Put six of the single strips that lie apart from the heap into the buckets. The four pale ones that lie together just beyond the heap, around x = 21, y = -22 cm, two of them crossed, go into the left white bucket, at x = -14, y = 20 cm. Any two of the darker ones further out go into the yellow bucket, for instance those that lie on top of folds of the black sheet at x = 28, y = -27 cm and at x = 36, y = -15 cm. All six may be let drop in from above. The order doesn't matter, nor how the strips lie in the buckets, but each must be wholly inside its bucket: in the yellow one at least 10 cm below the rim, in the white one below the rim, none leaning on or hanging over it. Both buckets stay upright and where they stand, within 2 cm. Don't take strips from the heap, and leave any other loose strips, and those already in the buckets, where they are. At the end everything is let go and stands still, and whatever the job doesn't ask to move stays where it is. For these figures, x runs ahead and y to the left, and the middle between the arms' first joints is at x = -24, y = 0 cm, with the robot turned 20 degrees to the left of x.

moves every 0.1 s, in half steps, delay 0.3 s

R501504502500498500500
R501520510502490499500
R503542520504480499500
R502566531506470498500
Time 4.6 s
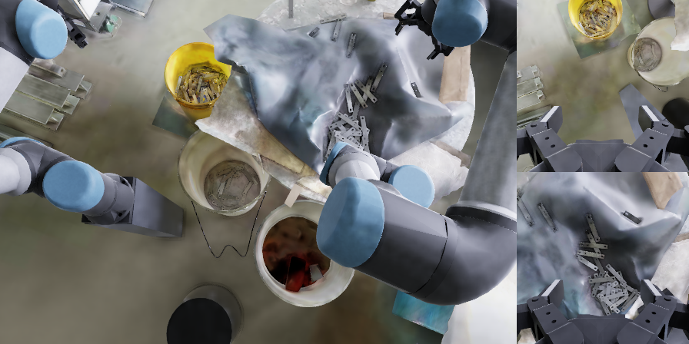C577 R596681370500600502574501432085 L396679373500600505575503434085

R501584535508460498500
R497602536507452496500
R494614533509446495500
R488622526509442494500
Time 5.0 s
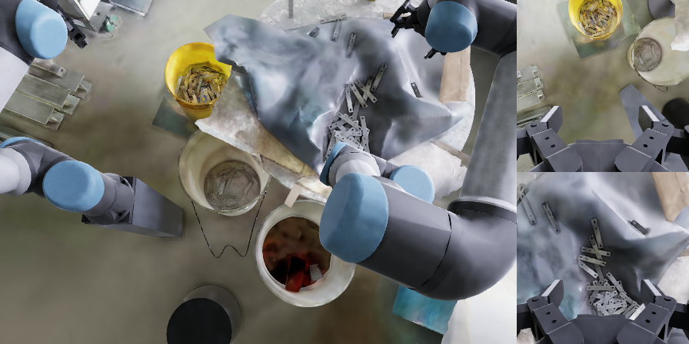C577 R597688374501600505582502443085 L396679373500600505575503434085

R484624517511438493500
R479624506510436491500
R474620497511436489500
R471614485511436489500
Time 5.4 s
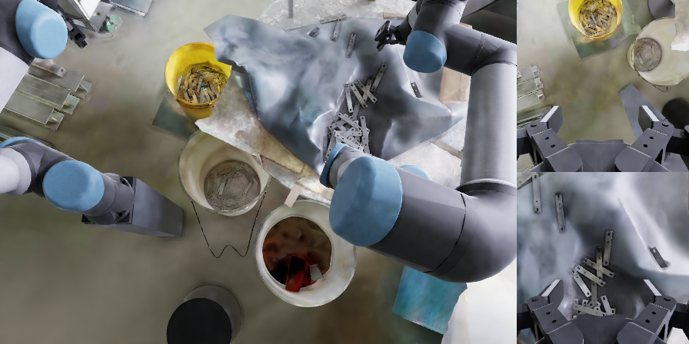C577 R596708380502599512596501473085 L396679373500600505575503434085

R468604475509438487500
R466592468509442487500
R468578465507448488500
R470562465508454490500
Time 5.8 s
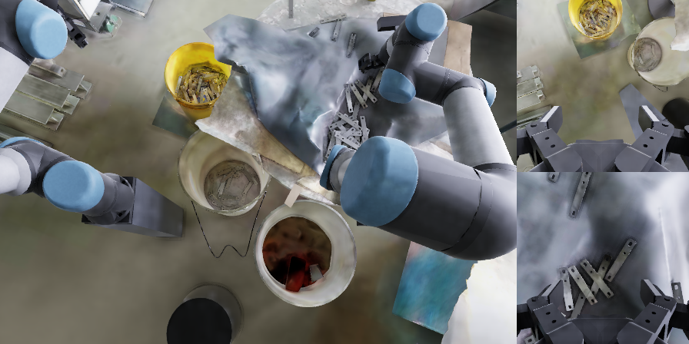C577 R592729380503598521599495513085 L396679373500600505575503434085

R474548466506462490500
R478536471504472493500
R486522479501484496500
R493512489499492498500
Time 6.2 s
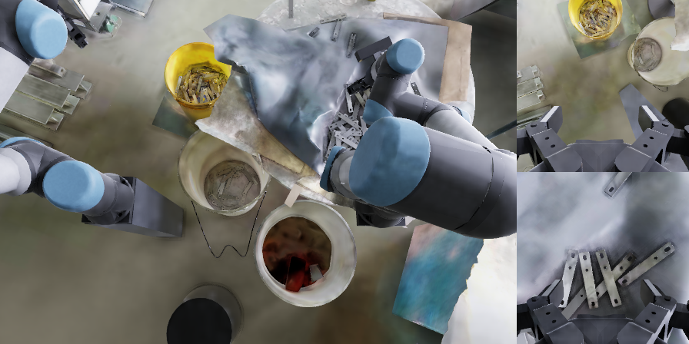C577 R586742375503596527589486543085 L396679373500600505575503434085

R496506493
R497504495
R497504495
R497504497
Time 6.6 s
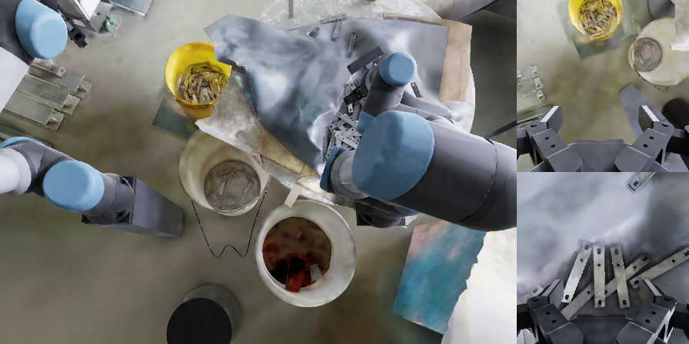C577 R584745372503596529584482551085 L396679373500600505575503434085

R499504496
hold
hold
hold
hold
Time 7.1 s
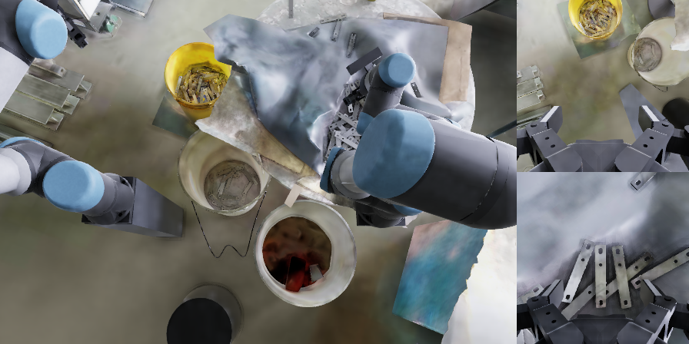C577 R584745372503596529584482551085 L396679373500600505575503434085

R500506500497500505460
R502510499496498507460
R502512501494498510460
R502510501496498507460
R503510503496498507464
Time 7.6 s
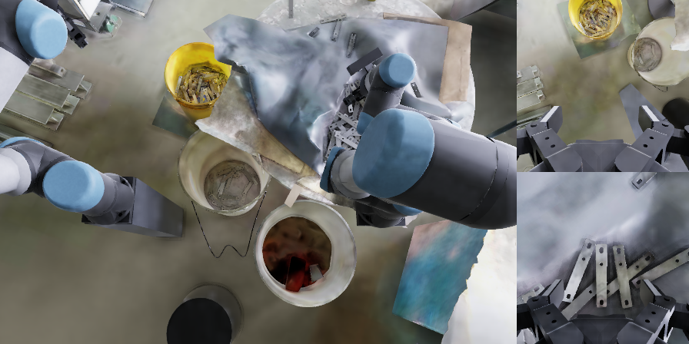C577 R584746371501596528584484552077 L396679373500600505575503434085

R505510503497498505476
R505508503497498505489
R503506503497500505500
R503506503
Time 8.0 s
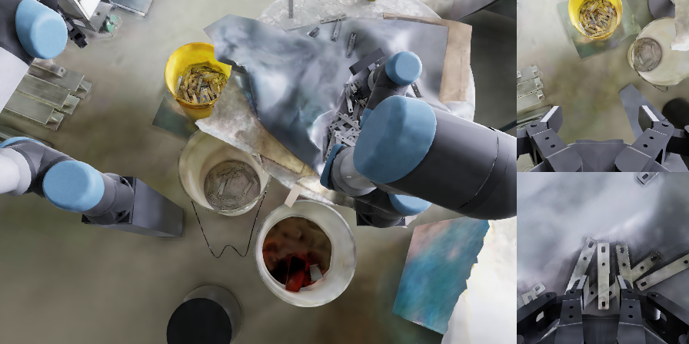C577 R584748371496597525584490553025 L396679373500600505575503434085

R503504503497500503500
R502504501
R501502504
R501504504
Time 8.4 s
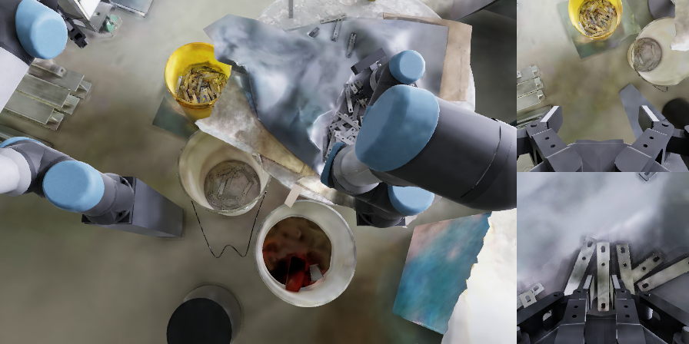C577 R585750371493597523584493554020 L396679373500600505575503434085

R501504504
R501504504
R501504504
R501504502
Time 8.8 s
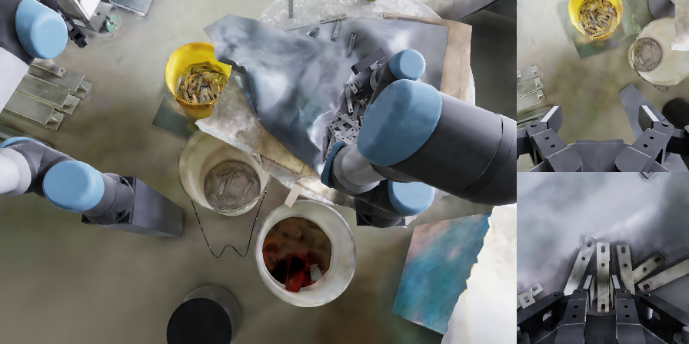C577 R585750372493597522584494554020 L396679373500600505575503434085

R501504502
R501506502
R501506502
R501504502
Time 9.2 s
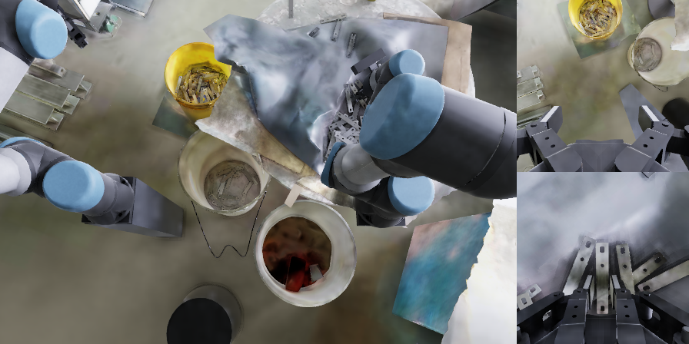C577 R585751372493597522584494554020 L396679373500600505575503434085

hold
hold
hold
hold
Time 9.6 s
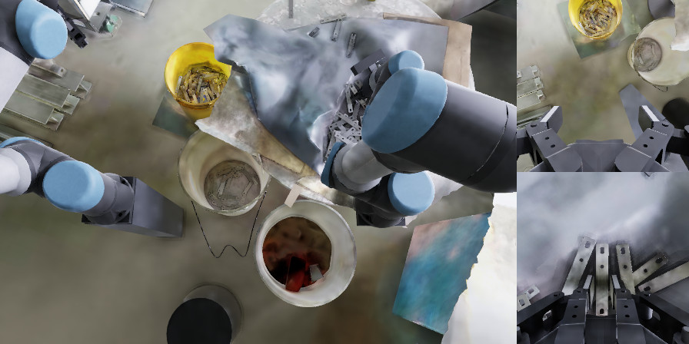C577 R585752372493597522584494554020 L396679373500600505575503434085

R499500502502500499480
R499500502502500499480
R498500501500500500481
R499500498500500500486
R500494500500500500486
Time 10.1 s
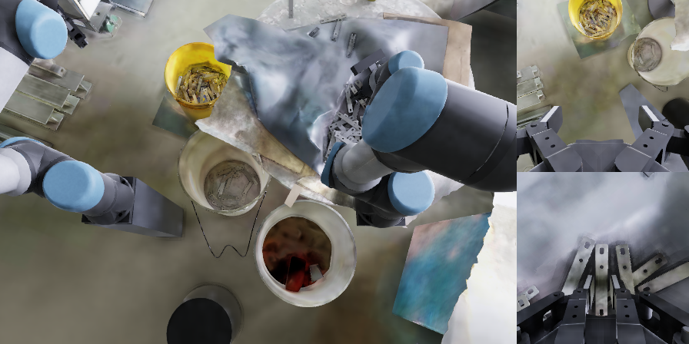C577 R585752372493597523584493554017 L396679373500600505575503434085

R502490499500500500486
R502478501
R500472500
R501466502
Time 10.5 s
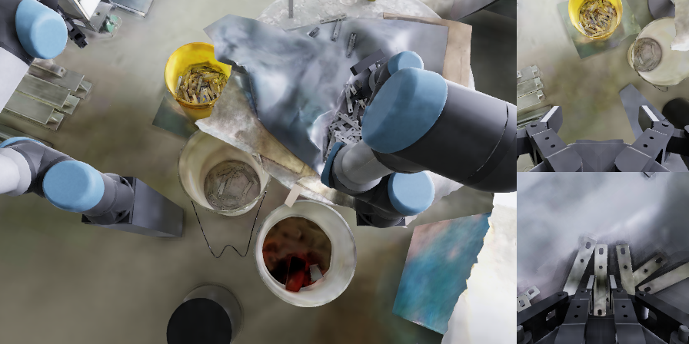C577 R585752372493597523584493554014 L396679373500600505575503434085

R501466502
R502478501
R501478502
R501474502
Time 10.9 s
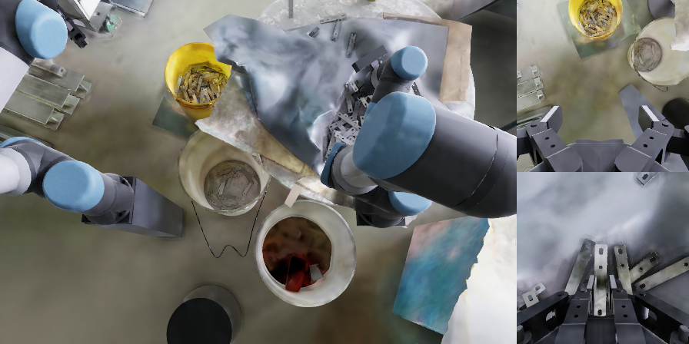C577 R585747372493597522584494554014 L396679373500600505575503434085

R501476502
R502488501
hold
hold
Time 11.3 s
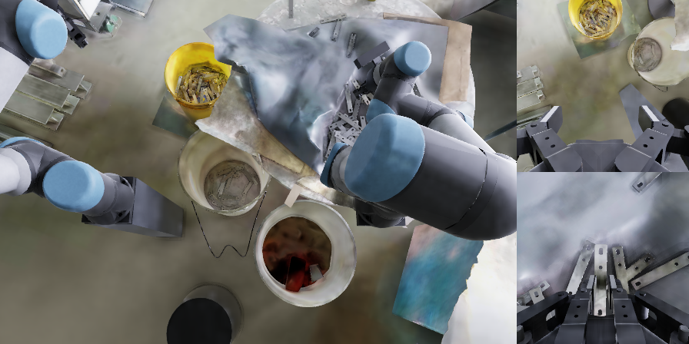C577 R585743372493597522584494554014 L396679373500600505575503434085

hold
R497498503
R483496505500496500490
R461494510498492501490
R438490515494486502490
R415486517492484502490
R393484512490480501490
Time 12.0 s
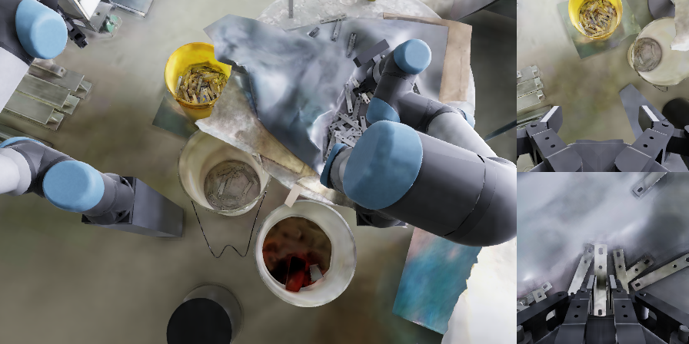C577 R583742373492597522583494555014 L396679373500600505575503434085

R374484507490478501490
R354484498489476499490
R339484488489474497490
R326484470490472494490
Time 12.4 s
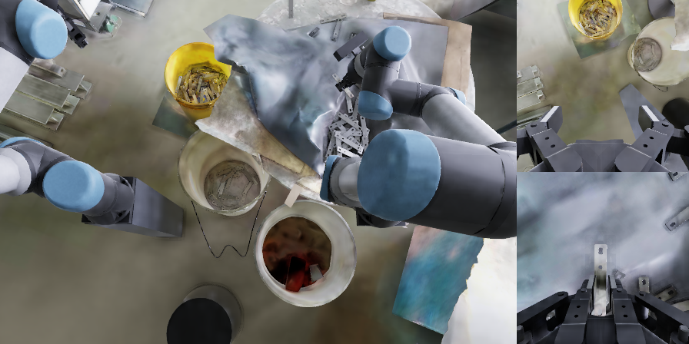C577 R567739375489598516577498564014 L396679373500600505575503434085

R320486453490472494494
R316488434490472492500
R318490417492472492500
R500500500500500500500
